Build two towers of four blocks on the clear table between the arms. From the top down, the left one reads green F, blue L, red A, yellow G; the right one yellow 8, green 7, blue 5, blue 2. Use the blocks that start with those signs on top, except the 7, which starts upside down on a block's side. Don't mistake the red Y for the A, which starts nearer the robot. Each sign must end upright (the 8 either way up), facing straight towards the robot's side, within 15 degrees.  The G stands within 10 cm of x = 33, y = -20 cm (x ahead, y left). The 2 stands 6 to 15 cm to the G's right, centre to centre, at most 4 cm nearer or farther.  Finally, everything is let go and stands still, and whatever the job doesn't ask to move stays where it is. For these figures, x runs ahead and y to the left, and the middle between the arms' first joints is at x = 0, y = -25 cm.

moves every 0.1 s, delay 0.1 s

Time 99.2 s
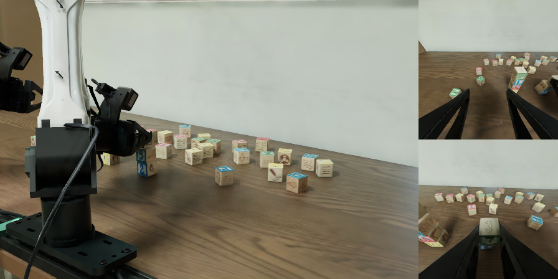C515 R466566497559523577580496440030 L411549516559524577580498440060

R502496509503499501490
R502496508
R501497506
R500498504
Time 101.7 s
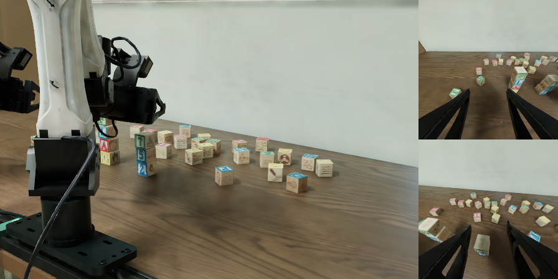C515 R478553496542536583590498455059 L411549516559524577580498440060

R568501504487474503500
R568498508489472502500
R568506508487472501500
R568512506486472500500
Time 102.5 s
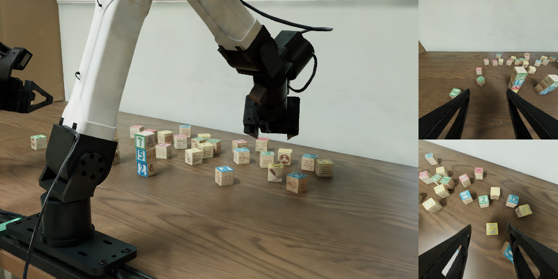C515 R539565493509574567599501486060 L411549516559524577580498440060

R573512506489481499500
R553510506492486500500
R537509506496489499500
R515504505499492499500
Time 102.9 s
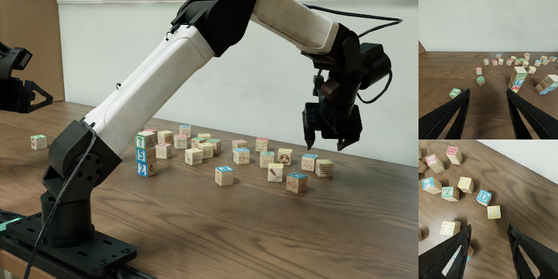C515 R560570493498582557600504499060 L411549516559524577580498440060

R504501505501495499500
R497499503501497501500
R495500502500498502500
R495501502
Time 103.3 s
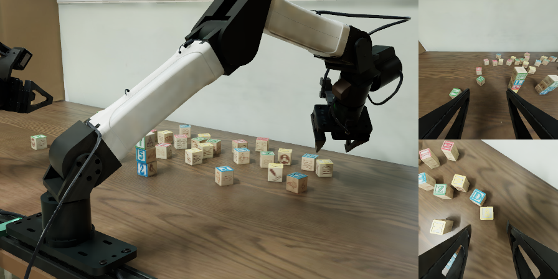C515 R563570494498582557600500503060 L411549516559524577580498440060

R494503501500499503500
R495504501500499503500
R496503501
R498501502
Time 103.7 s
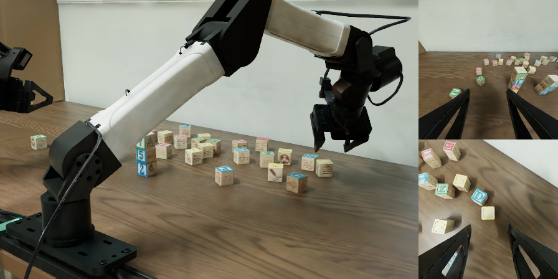C515 R562571494496582557600503503060 L411549516559524577580498440060

R499499501
R499499501
hold
hold
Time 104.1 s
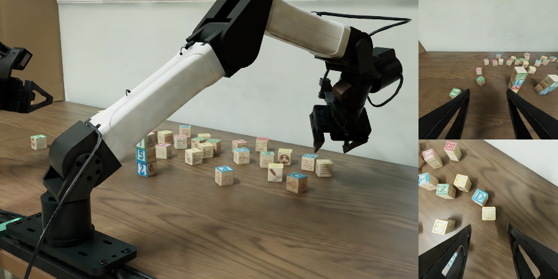C515 R562571494495582557600503504060 L411549516559524577580498440060

R499500506500500500492
R499501511500500500492
R499509516
R495519521
R493526522
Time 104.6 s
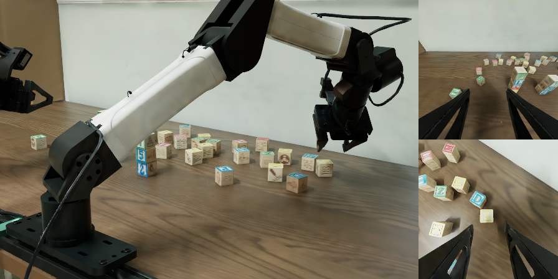C515 R562572497495581558600502505053 L411549516559524577580498440060

R495528519499500501500
R499525511
R502523506
R503516503
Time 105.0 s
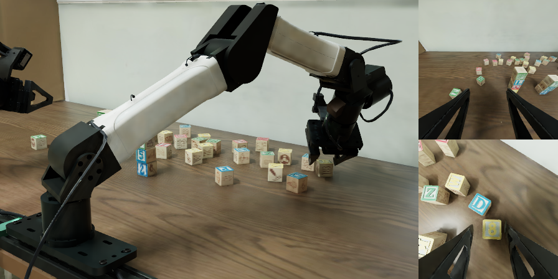C515 R561581502493581558600504506053 L411549516559524577580498440060

R501512502
R498511500
R497512499498502501500
R496512499498502502500
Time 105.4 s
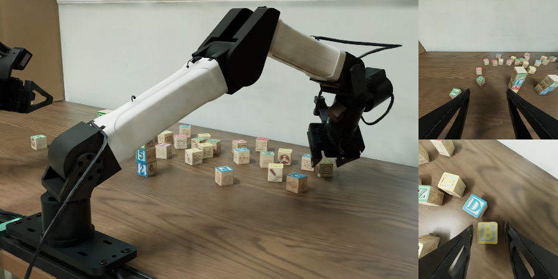C515 R562581502495581559600501506053 L411549516559524577580498440060

R496512498497502502500
R496510499498502502500
R496510499498502502500
R497509499498502501500
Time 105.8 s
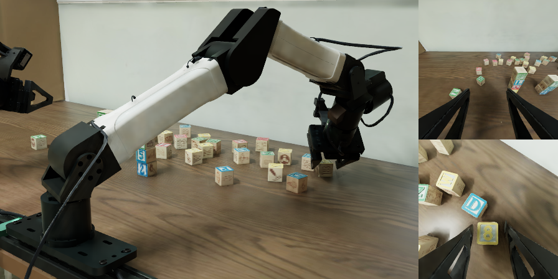C515 R561583502495581559600502505053 L411549516559524577580498440060

R498504500
hold
R500498501
R501497501
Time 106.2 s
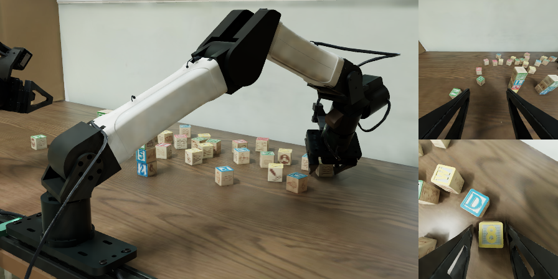C515 R561585502495582557600503504053 L411549516559524577580498440060

R501497500
R500497500
R500497500
R500496500
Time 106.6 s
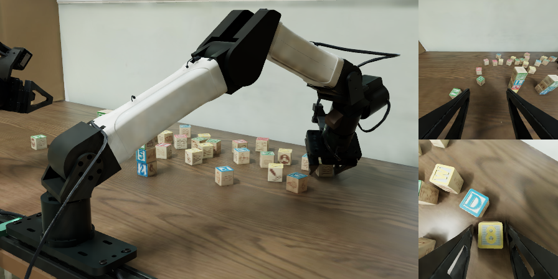C515 R561585502495582557600503504053 L411549516559524577580498440060

R500497500
R500497500
R500497500
R500496500500500500467
R501496500500500500467
R501496500500500500485
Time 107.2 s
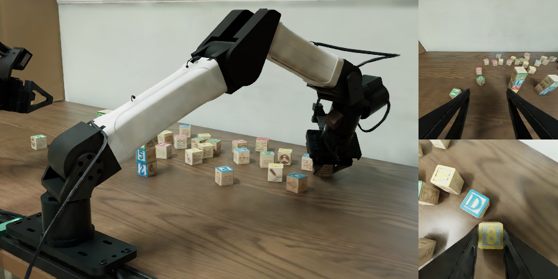C515 R560585502495582558600503504030 L411549516559524577580498440060

R501496500500499500490
R503481501503499498490
R506467501506500496490
R506455500509501497490
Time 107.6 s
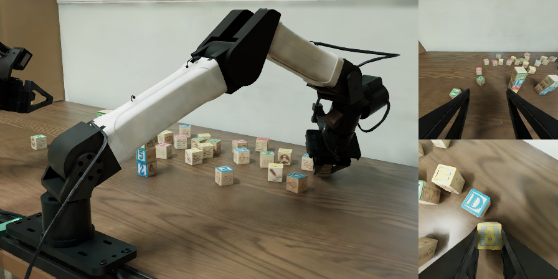C515 R560584502494582557600504504030 L411549516559524577580498440060

R504445499511501499490
R506438494511508500490
R508438485509515502490
R495458470504529503490
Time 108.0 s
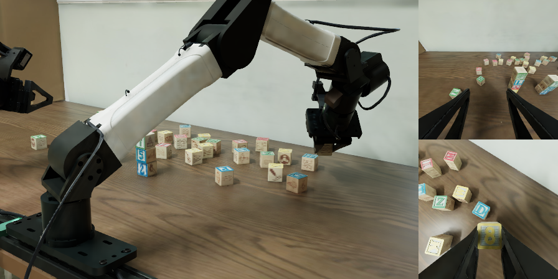C515 R560569501499578563600502500030 L411549516559524577580498440060

R480478460500539504490
R459497446497549506490
R450505441497556505490
R440517446497554506490
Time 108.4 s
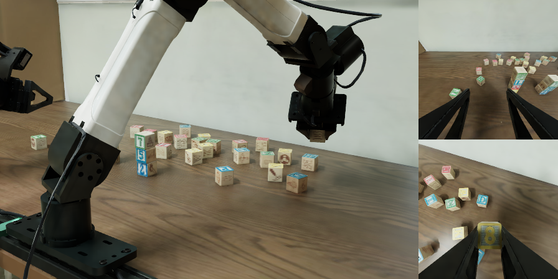C515 R548564487526577558592500460030 L411549516559524577580498440060

R440524451498550505490
R452539459497540506490
R461549465495531506490
R481544477496521504490
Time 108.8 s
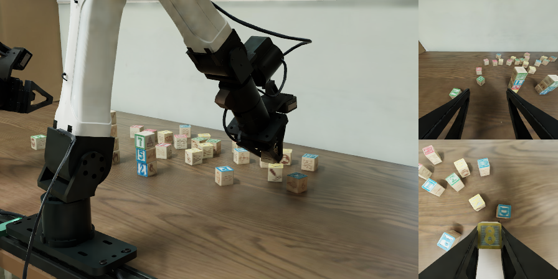C515 R526574475541581542570501429030 L411549516559524577580498440060

R494534486498513501490
R504524494499508500490
R501525493498505501490
R499520495498503501490
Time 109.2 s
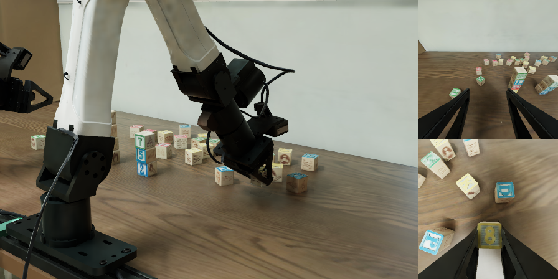C515 R525581473545581538563501423030 L411549516559524577580498440060

R499516496498503501490
R499512497498502501531
R500510497498502501531
R500509497498501501518
